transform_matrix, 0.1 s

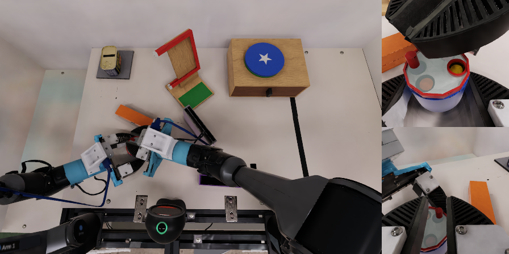R 250 147 86, 28 90 -34, 95 -30 0, 21. L 230 155 19, 44 -75 -50, -86 -51 0, 64. Camera 142 -26 585, 28 1 -96, 0 -100 -1
right matrix: 0.102 0.955 0.278 0.250 0.323 -0.297 0.899 0.147 0.941 -0.002 -0.339 0.086; gripper: 0.021
left matrix: 0.252 -0.863 0.437 0.230 -0.428 -0.505 -0.750 0.155 0.868 0.002 -0.497 0.019; gripper: 0.064

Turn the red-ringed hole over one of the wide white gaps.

right matrix: 0.100 0.954 0.284 0.253 0.320 -0.301 0.898 0.154 0.942 0.001 -0.335 0.071; gripper: 0.020
left matrix: 0.269 -0.863 0.428 0.228 -0.443 -0.506 -0.740 0.157 0.855 0.009 -0.518 0.013; gripper: 0.052
